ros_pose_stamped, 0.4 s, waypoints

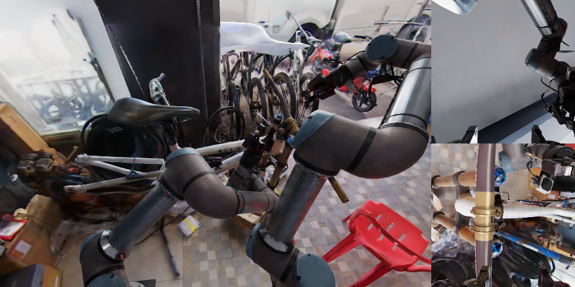R 613 -467 1331, 16 69 -71, -16 73 67, 55. L 456 -257 1313, 32 -45 83, 25 -81 -54, 61. Camera -109 -28 1841, 69 -3 -72, -9 -100 -3
right_pose: {position: {x: 0.6134, y: -0.4670, z: 1.3307}, orientation: {x: -0.042, y: 0.923, z: 0.367, w: 0.106}}
right_gripper: {position: 0.0554}
left_pose: {position: {x: 0.4557, y: -0.2573, z: 1.3127}, orientation: {x: -0.125, y: 0.263, z: -0.942, w: 0.167}}
left_gripper: {position: 0.0614}

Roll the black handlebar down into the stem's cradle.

right_pose: {position: {x: 0.6131, y: -0.4668, z: 1.3301}, orientation: {x: -0.042, y: 0.923, z: 0.367, w: 0.106}}
right_gripper: {position: 0.0559}
left_pose: {position: {x: 0.4557, y: -0.2575, z: 1.3129}, orientation: {x: -0.125, y: 0.263, z: -0.942, w: 0.166}}
left_gripper: {position: 0.0619}
